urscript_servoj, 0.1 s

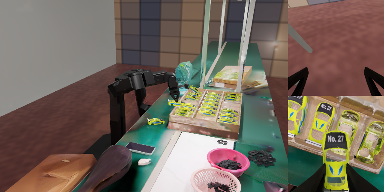R joints -120 39 105 -108 -117 -45 72, 558 -162 168, 22 9 -97, 33 -95 -1, 35. L joints 6 -8 -1 86 1 1 -35, 610 263 -228, 84 8 -53, 1 -99 -12, 99. Torso joints 200. Base. Camera 943 -1833 815, -33 88 -34, 94 35 0
servoj([-2.0997, 0.6894, 1.8397, -1.8776, -2.0385, -0.7909, 1.2553]) # right
rq_move(165) # right
servoj([0.1064, -0.1422, -0.0185, 1.5072, 0.0179, 0.0179, -0.6108]) # left
rq_move(2) # left
set_torso([0.200])
set_base([0.000, 0.000, 0.0000])

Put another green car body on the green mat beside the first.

servoj([-2.1020, 0.7310, 1.8213, -1.9898, -2.0385, -0.8118, 1.2554]) # right
rq_move(255) # right
set_base([0.000, 0.000, -0.0001])
